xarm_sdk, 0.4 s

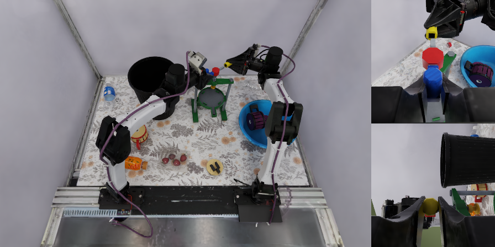R 530 -181 324, 43 90 0, 0 -1 -100, 22. L 446 -87 329, 62 -79 -2, -79 -62 3, 16. Camera -177 8 961, 51 1 -86, 1 -100 -1
right.set_servo_cartesian([530.4, -181.4, 323.5, -90.3, -0.1, -25.2])
right.set_gripper_position(209)
left.set_servo_cartesian([446.0, -86.6, 329.3, 131.0, -88.0, -2.8])
left.set_gripper_position(155)

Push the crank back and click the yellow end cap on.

right.set_servo_cartesian([528.4, -179.1, 321.5, -90.5, 1.5, -24.2])
right.set_gripper_position(0)
left.set_servo_cartesian([448.9, -87.6, 327.5, 135.3, -88.5, -7.2])
left.set_gripper_position(0)
